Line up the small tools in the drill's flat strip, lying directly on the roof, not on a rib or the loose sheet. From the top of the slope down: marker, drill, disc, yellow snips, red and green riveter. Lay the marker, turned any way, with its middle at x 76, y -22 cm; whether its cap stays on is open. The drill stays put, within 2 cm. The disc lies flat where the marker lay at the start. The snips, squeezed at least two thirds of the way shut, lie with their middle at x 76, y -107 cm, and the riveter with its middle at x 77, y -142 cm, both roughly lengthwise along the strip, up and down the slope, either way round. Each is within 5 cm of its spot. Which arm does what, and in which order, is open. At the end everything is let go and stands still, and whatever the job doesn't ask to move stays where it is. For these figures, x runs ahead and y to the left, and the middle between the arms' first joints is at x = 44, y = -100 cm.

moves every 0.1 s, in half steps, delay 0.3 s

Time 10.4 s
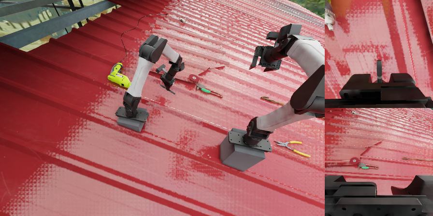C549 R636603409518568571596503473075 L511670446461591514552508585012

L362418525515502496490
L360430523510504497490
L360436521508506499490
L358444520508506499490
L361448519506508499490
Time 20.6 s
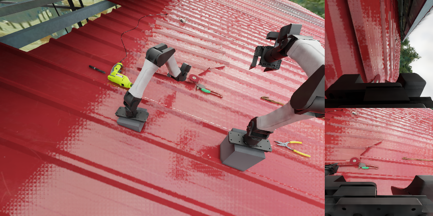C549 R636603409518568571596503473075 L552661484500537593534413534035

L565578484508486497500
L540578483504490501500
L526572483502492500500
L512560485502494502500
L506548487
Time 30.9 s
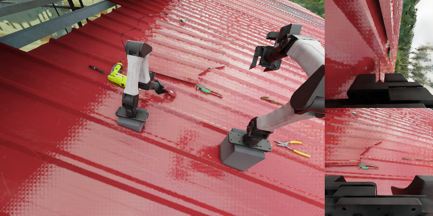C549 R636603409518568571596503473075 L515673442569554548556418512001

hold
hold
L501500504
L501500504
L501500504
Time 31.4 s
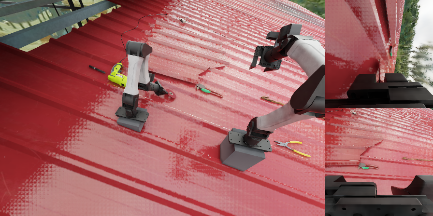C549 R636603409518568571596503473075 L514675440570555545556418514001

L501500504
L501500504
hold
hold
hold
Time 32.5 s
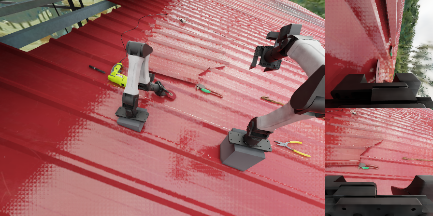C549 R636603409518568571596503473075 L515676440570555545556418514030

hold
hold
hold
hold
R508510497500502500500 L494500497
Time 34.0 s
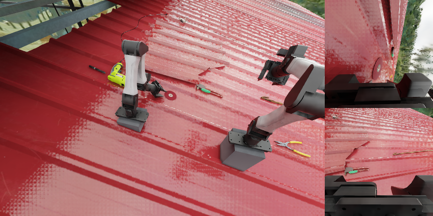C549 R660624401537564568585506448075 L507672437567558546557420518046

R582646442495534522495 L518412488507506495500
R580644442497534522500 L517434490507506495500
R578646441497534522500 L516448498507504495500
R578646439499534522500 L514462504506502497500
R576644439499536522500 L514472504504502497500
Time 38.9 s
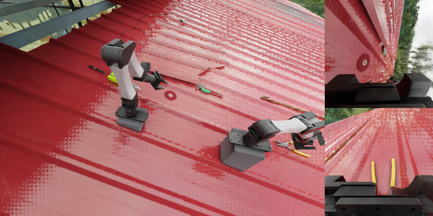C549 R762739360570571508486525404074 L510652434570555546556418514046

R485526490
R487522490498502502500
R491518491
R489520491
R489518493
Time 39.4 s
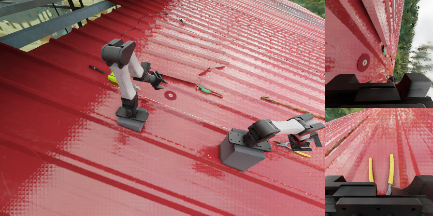C549 R760744359568573508485524404074 L510652434570555546556418514046

R487518492
R487518492
R487518492
R489516493
R491512495
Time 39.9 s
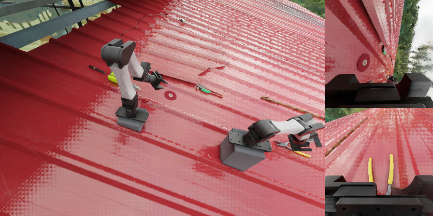C549 R760744359568573507484524404074 L510652434570555546556418514046

R493508495
R497504496
R497504496
R495504495
R494504497
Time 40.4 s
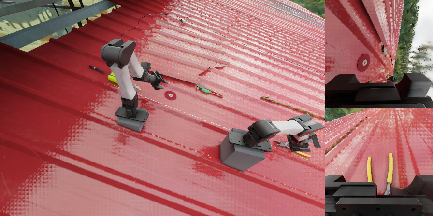C549 R759746358568573507484524404074 L510652434570555546556418514046

R494504497
R496502499
hold
R496502499
R498502502
R498502504
R499502508499500504500
R500502512
R502502518498498502500
R503504525496498501500
R501508520490496501500
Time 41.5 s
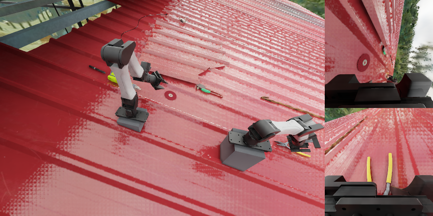C549 R759746358568573506483523404074 L510652434570555546556418514046

R499512520486496500500
R495514520484494500500
R492516517482492502500
R492516515484490502500
R490516513488492502500
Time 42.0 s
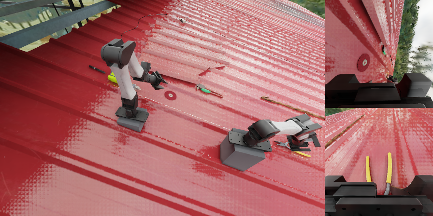C549 R759747358566575501482518403074 L510652434570555546556418514046

R496508516494492499500
R502500516498494500500
R500500516
R502500516
R502500516
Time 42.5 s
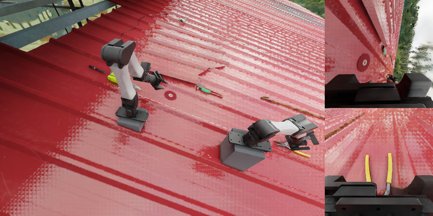C549 R759747358566575497484510402074 L510652434570555546556418514046

R502500516
R502500516
R502500516
R500500516
R500500514
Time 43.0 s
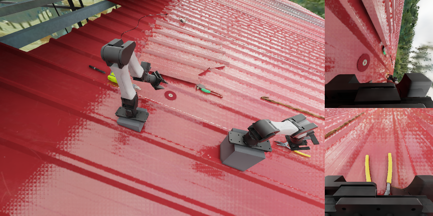C549 R759748359565576496484509402074 L510652434570555546556418514046

R500498514
R498498512
R499498510
R499500510
R499500510502498500460
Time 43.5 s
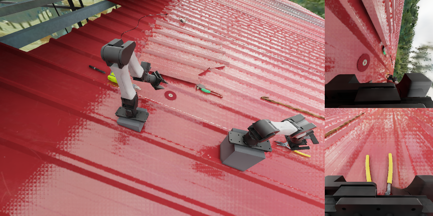C549 R759748359566575496485508401074 L510652434570555546556418514046

R499498510502498498460
R499500508502498500460
R498500502500500500460
R500500500500500500460
R498500500500500500460
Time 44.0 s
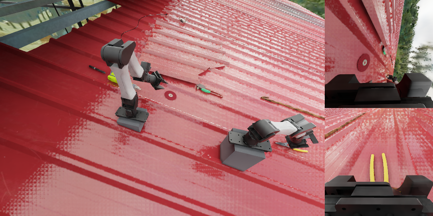C549 R759748360566575497486508401049 L510652434570555546556418514046

R502494502
R506490503502500498490
R514474504502500496490
R522460503503500494490
R529434498501500490490
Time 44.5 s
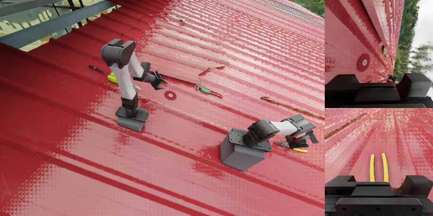C549 R759748360566575497486508401049 L510652434570555546556418514046

R533408492500502486490
R536394484498502484490
R549378478497504479490
R561374478497504475490
R573372479497506473490
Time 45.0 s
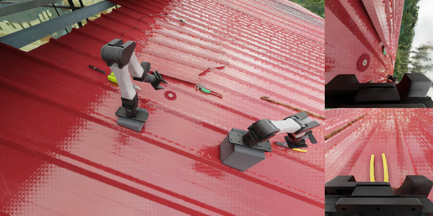C549 R756747360567574499487510401049 L510652434570555546556418514046

R582376486497506473490
R590378491497506473490
R594378492499506474490
R596380492500506472490
R596380492500506472490
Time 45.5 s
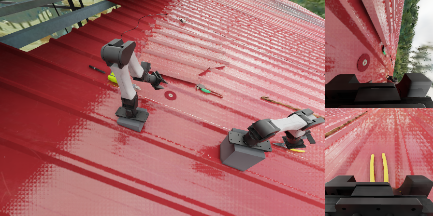C549 R750745358566575499489508401049 L510652434570555546556418514046

R594380492500506472490
R590384491499506474490
R578400492499506478490
R557426493498506484490
R531460496499504492490
R508490501
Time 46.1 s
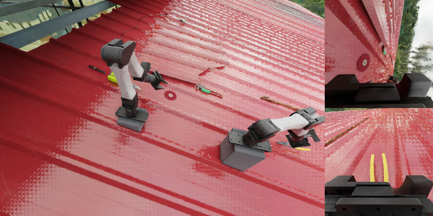C549 R757737358570571499489509401049 L510652434570555546556418514046

R498508502
R498508504
R498508504
R499508504
R499506504
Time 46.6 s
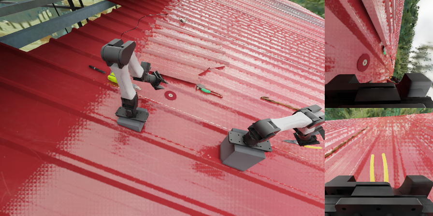C549 R763729357574567496487509401049 L510652434570555546556418514046

R499506504
R496510501
R494510501
R494512501
R492512501
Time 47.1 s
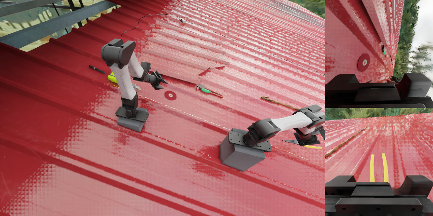C549 R763729357575567496487509401049 L510652434570555546556418514046

R492512501
R492512501
R492512501
R492512501
R481508504502494500490
R471502508502488500490
R437494518506476501490
R406484526505462505490
R388450542510446501490
R391412561515434494490
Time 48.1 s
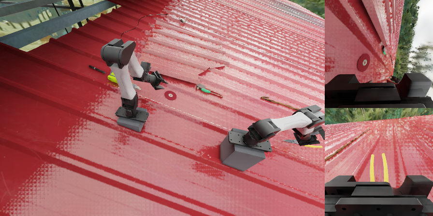C549 R760731358576565500491512401049 L510652434570555546556418514046

R394388573520426488490
R391384579522420487490
R377396579522418487490
R357412577521416491490
R342424573521414495490
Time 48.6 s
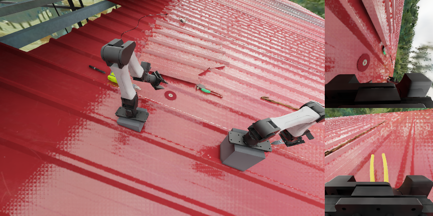C549 R733725364570564531524520405049 L510652434570555546556418514046

R333426574521412495490
R335422578523412491490
R339416580526412489490
R337414578526412489490
R332416571526412489490
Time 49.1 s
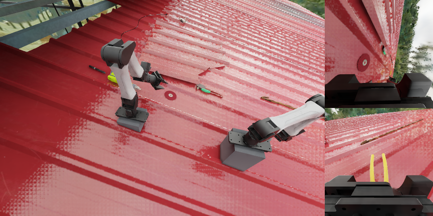C549 R708716373551558564561529426049 L510652434570555546556418514046

R328420567528412489490
R324422564530412490490
R321424560530414490490
R316426555529414494490
R314430551527416495490
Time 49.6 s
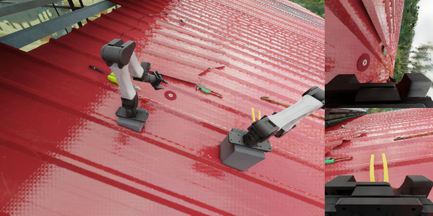C549 R676705388510546588591532473049 L510652434570555546556418514046

R315430545527416495490
R315432541527418497490
R316432537526420499490
R316434533524420501490
R317436525522422505490
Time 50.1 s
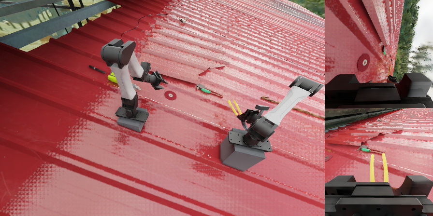C549 R647697399470538588594528520049 L510652434570555546556418514046

R322438524522422505490
R328440524522424505490
R341444528522428503490
R351446529524432503490
R370462526522444505490
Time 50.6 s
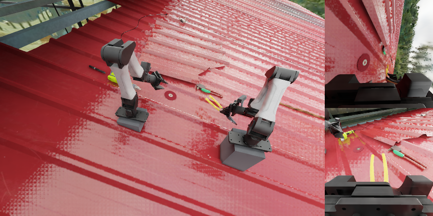C549 R613691409431532565572521566049 L510652434570555546556418514046

R382478523517454506490
R404500512509468507490
R420526498501478508490
R442546479489488509490
R455554470483492508490
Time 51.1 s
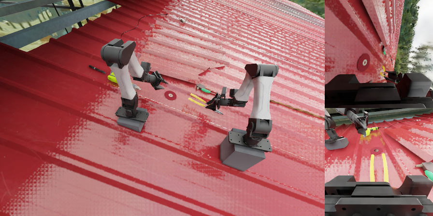C549 R586687420412529539543508590049 L510652434570555546556418514046

R469540472485494508490
R476528479489496507490
R484514480491494507490
R487510476491494507490
R489506474493494505490
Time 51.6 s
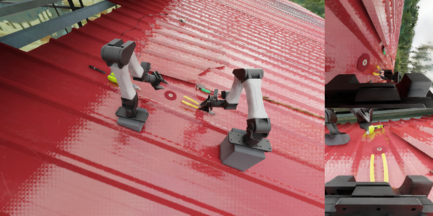C549 R577696422410527535538507592049 L510652434570555546556418514046

R490504470493494505490
R488502470493492505490
R488502470493492507490
R488502470493492507490
R488502470491492507490
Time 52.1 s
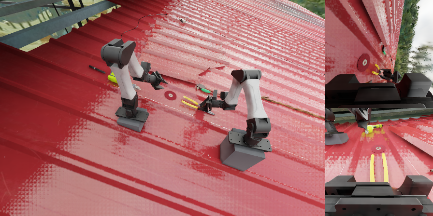C549 R577697423411527536539507592049 L510652434570555546556418514046

R488500470491492505490
R489500472493492505490
R493502477494494503490
R496502481496496501490
R500502486
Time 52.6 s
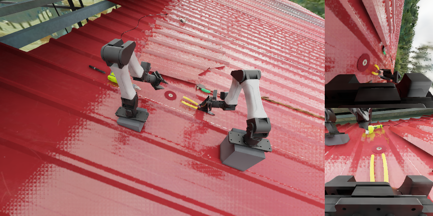C549 R576697422410526534537508592049 L510652434570555546556418514046

R501502492
hold
R501498504
R501498504
R501498504
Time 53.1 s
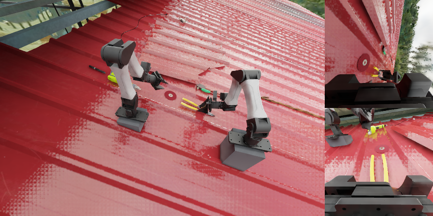C549 R575697419409526531535512593049 L510652434570555546556418514046

R501498504
R501498504
R501498504
R501498504
R501498504
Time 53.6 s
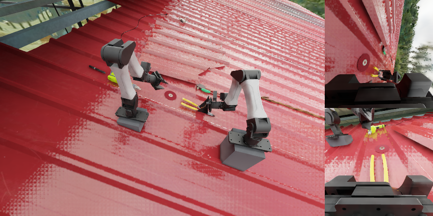C549 R575697418409526531535511593049 L510652434570555546556418514046

R501498504
R501498504
R501498504
R501498504
R501498504500502500520
R501498504500502500520
R502498502500502500519
R503500504
R503502504
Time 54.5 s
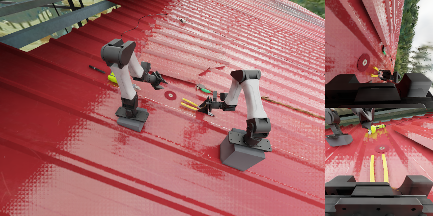C549 R575697418408526531534511593059 L510652434570555546556418514046

R503502504
R503502504
R503502504
R503502504
hold
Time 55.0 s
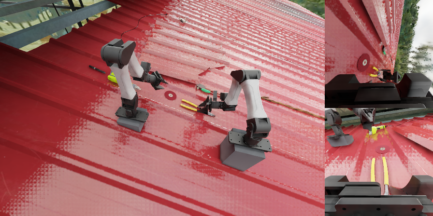C549 R575696418408525530534511594067 L510652434570555546556418514046

hold
hold
hold
R500496502
R499490504502500500500
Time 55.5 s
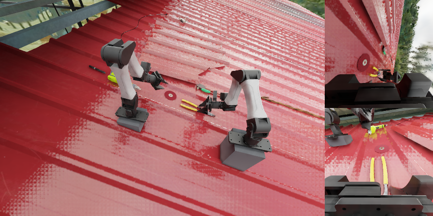C549 R575697419409526532535511593067 L510652434570555546556418514046

R501480508504500501500
R503474508
R515464510504500501500
R525458509
R546454518
R563452528506498499500
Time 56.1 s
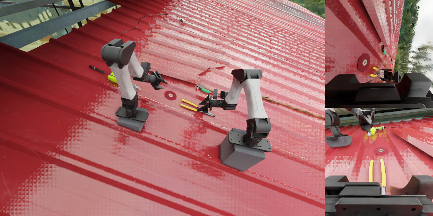C549 R575693421409525532535509593067 L510652434570555546556418514046

R580458554515496496500
R588460584525496491500
R596470615534496484494
R599482627537496478494
R601500640538496475493
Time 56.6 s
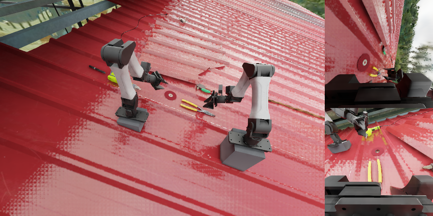C549 R586687424410530531538520590067 L510652434570555546556418514046

R606528634530498474500
R606558620520500472493
R605570610514502471500
R594564599513502473500
R584556587513502475500
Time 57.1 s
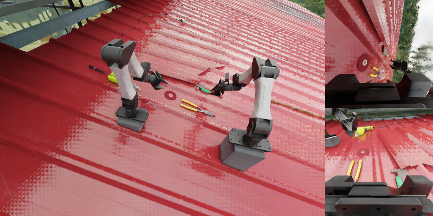C549 R608682453414536536540502592052 L510652434570555546556418514046

R561550560508500481495
R544550538504500486500
R525550513501500492500
R514550498
R509548489
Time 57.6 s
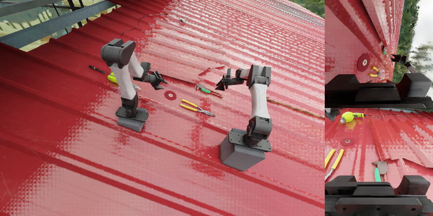C549 R622685471420545540541491591046 L510652434570555546556418514046

R507546489
R507546489
R507546489
R505540489
R505526493
